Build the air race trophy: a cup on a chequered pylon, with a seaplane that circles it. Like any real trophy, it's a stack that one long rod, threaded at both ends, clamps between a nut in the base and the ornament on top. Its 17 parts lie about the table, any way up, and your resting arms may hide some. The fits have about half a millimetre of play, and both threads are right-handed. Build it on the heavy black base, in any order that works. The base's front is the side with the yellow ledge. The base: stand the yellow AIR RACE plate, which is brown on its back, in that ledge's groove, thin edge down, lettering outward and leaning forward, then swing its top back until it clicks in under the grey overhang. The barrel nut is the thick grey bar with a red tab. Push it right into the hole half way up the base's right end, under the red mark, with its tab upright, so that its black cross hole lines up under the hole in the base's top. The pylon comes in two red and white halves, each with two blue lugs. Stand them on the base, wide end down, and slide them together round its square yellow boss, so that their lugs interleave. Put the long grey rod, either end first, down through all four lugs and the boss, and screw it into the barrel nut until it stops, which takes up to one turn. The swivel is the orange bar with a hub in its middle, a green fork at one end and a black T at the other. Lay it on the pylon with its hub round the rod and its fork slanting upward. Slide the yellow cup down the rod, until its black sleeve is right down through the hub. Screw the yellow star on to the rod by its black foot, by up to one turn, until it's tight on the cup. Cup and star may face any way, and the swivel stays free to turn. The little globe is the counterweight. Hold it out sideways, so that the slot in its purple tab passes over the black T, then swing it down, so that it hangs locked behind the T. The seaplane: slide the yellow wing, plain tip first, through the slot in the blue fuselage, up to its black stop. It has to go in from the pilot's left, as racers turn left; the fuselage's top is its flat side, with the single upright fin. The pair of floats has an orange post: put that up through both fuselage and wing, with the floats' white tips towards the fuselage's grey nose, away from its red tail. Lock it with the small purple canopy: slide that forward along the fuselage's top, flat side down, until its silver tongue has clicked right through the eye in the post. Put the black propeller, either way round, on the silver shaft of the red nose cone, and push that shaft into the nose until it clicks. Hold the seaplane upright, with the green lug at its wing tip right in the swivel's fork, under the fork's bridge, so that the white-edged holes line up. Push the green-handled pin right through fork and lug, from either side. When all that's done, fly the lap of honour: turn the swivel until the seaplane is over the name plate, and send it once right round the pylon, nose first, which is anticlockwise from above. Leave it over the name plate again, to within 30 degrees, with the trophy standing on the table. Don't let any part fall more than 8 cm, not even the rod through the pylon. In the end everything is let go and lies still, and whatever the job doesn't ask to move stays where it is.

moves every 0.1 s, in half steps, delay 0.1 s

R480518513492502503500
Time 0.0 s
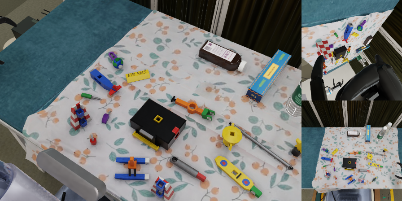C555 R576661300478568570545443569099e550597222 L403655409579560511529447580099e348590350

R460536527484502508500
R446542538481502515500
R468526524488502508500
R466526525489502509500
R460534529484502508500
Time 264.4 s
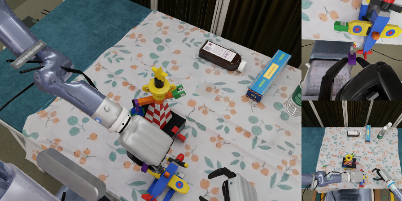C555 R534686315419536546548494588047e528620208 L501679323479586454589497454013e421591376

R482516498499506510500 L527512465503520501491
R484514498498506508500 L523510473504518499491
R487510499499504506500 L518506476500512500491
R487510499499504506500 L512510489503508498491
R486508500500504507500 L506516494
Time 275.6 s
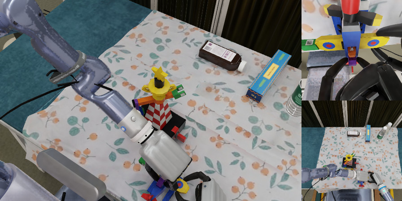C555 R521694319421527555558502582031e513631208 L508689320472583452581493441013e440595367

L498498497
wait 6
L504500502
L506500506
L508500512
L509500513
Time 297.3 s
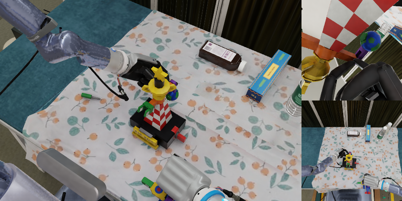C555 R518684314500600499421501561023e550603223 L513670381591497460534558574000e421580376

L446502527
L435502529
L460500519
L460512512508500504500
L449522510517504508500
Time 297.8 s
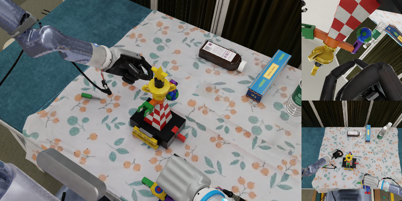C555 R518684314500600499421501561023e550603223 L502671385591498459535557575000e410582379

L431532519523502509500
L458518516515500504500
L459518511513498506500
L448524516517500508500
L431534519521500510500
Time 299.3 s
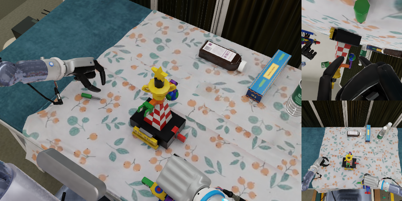C555 R518684314500600499421501561023e550603223 L463690395586536465526526593027e396592379

L448526513515500512500
L436532516518498512500
L460520508513500508500
L468516507510500508500
L470514508509500506500
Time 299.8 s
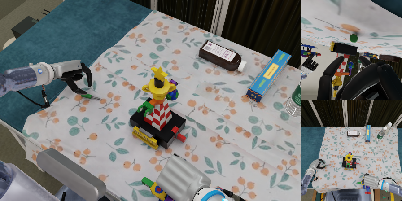C555 R518684314500600499421501561023e550603223 L452696398582548469526517595027e393597379

L467516508507498507500
L474512508506498506500
L482510505505500504500
L483508504505500504500
L485506503505500504500
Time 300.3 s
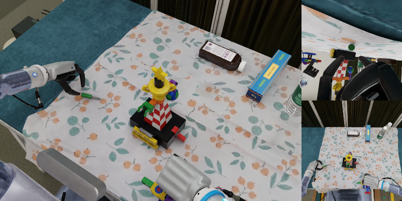C555 R518684314500600499421501561023e550603223 L446699399580553472524513596027e392599378

L485506503
L485508503504498502500
L486508504504498502500
L491506501
L495502503
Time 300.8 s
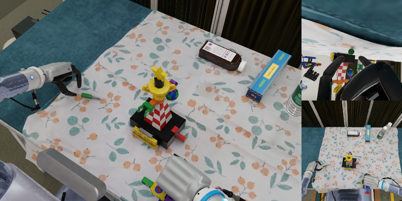C555 R518684314500600499421501561023e550603223 L443700400579556475523511597027e391601377

hold
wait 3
L511508495
L521512491
L522510493
L516506499
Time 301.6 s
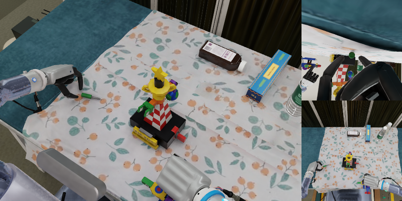C555 R518684314500600499421501561023e550603223 L446702399579555474523511597027e393603377

L514506500
L517506496
L515506497498500501500
L512504499
L512504499
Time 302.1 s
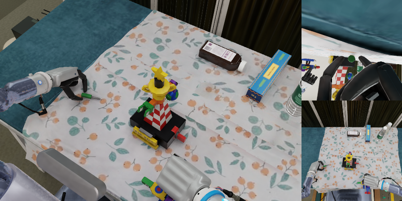C555 R518684314500600499421501561023e550603223 L449704398579556474523512597028e395605377

L511506498
L508504497500502500488
L506504498500502500488
L503504498500502500492
L502504496
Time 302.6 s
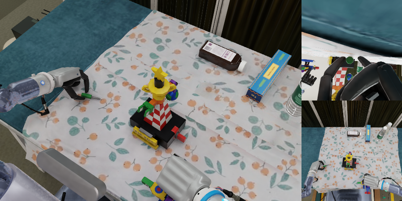C555 R518684314500600499421501561023e550603223 L450705399579556474524511597021e396606377

L502502496500500500483
L499502498500500500484
L500500500500500500492
L500500500500500500492
L500500500500500500492
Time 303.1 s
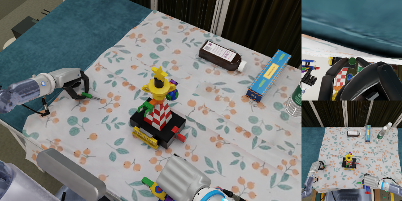C555 R518684314500600499421501561023e551599229 L450705398579556474524511596012e396605377

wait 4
R493506507479512497490 L500484500
R486512514458524492490 L500466500
R484512523453526483490 L504456502
R488514522453526481490 L507454503
R483494528463534481490 L518450491496506501492
R475474534471542481490 L529444483494510502492
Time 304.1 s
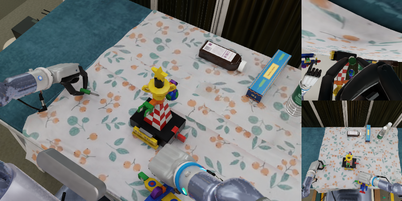C555 R513686319501592461441532574023e555581262 L451696397578556472525513596012e396597378

R461448536481548482490 L540442473493514500492
R455432540491552482490 L541444468491516501492
R447426543498554482490 L542442469491516501492
R448424544501554483490 L545442470491516501492
R447424543503552483490 L545444467491516501492
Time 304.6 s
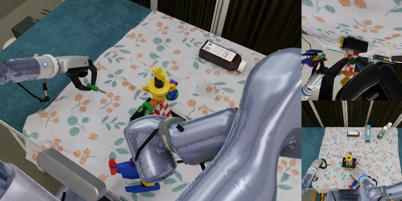C555 R502671328490588453487545588023e533565295 L461682389572554458537521591012e400581379

R446422546508554483490 L544446466491518501492
R448430537509554484490 L549454462490520499492
R452436532507554486490 L554462459490520499492
R462458516502556489490 L557470455488522501492
R469474504502558492490 L558472457488522501492
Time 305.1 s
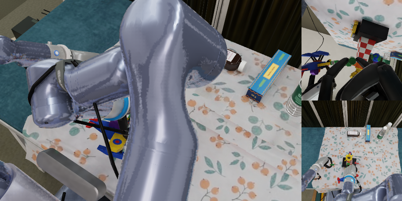C555 R490655337481592466537539584023e506558307 L473672379563550441552530580012e405568376

R481502496499550491490 L558474457490522499492
R487518502499540491490 L558474457490522499492
R497518499498522494490 L535484474494514499492
R502506499501506497490 L513492494
hold
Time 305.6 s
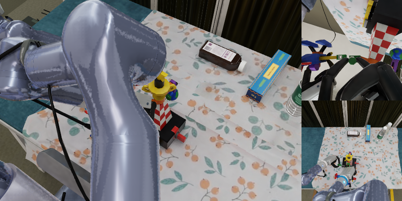C555 R487657336476593471560538570023e494562311 L483668371555546430562534570012e409563374

hold
R502498503 L502498503
R502498503 L502498503
hold
hold
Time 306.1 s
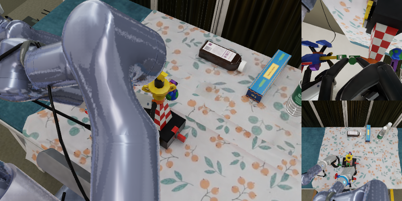C555 R487656337476593472560537571023e494562311 L483667371555546430562534571012e409563374

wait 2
R506500501503502501490
R509502503507502500490
R512504507
R510506508
R507506507
R507506507
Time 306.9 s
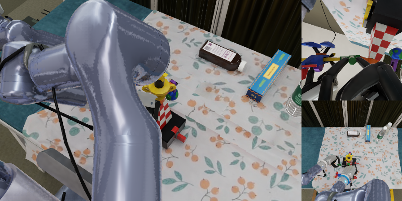C555 R490657338476594475561534571023e495562311 L483667371555546430562534571012e409563374

R508508509
R507508507
R506506508
R507506510
R507506507
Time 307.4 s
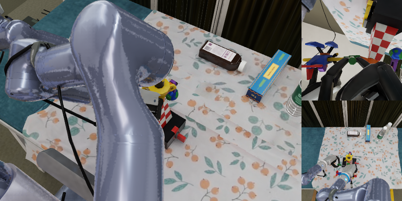C555 R491658341476594475561534571023e497563311 L483667371555546430562534571012e409563374

R507508507
R511508509
R512506511
R500500500
R500500500
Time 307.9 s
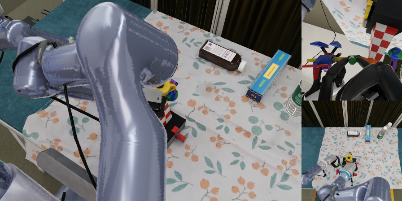C555 R493659342476594475561534571023e498564311 L483667371555546430562534571012e409563374

hold
R502502503
hold
hold
hold
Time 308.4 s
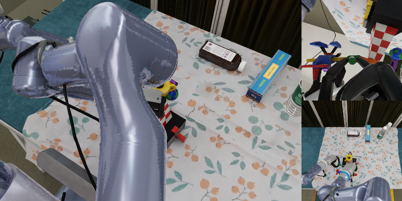C555 R493659342476594475561535571023e497564312 L483667371555546430562534571012e410563374

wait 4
L504500495500496500492
R501502502 L508500490499492498492
L510504486497490499492
L503506491498494501492
L499504496
L497502499
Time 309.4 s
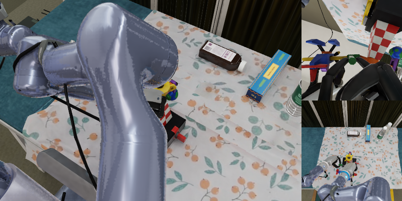C555 R493659343476594475561535571023e498564312 L485667370559545433558534574012e412563373

hold
hold
L497502499
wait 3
L501502497
L502502496
L507502493
L511500491
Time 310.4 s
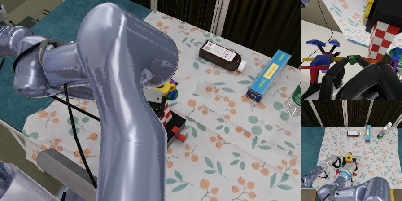C555 R493659343476594475561535571023e498564312 L485668369559545433558535574012e413563373

L511500491
L511500491
L512500492
L513500491
L514500488
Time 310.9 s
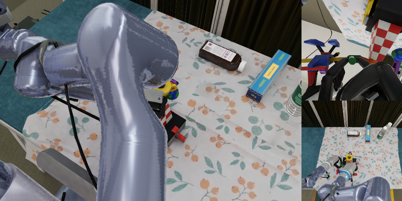C555 R494659342476594475562535571023e498564312 L487668368559545433558534574012e416563372

R496500501 L514500486
R496502501 L500500500500500500492
R494502502 L500500500
R502498499 L497500507
hold
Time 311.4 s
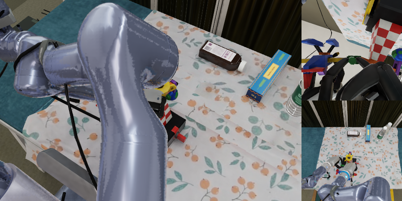C555 R492659343475594475561535571023e498564312 L488668367559546433558535574012e418563372

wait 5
L504500499
L509500496
L510500493
L512500492
L513500491
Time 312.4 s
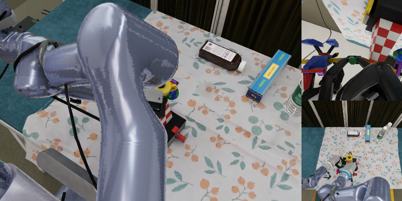C555 R493659342476594475561535571023e498564312 L489668366559546433557535574012e419563372

L512500489
L500500500
L500500500
hold
hold
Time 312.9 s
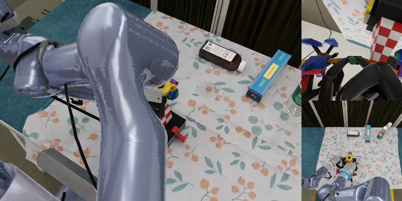C555 R493659343476594475561535571023e498564312 L490668365559546433557535574012e420563371

hold
L503498501500500500514
L503498501500500500514
L503500501500500500510
hold
hold
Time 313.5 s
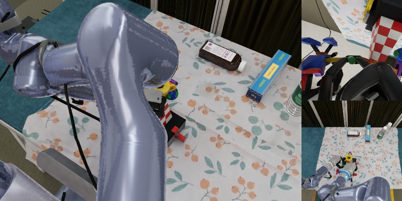C555 R493659342476594475561535571023e498564312 L490668365559546433557535574014e421563371

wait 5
L499498498
L496494498
L496496498500500500482
L497498499500500500482
L500500500500500500492
L500500500500500500492
L500498500500500500492
hold
hold
hold
hold
L504500495
L509500492
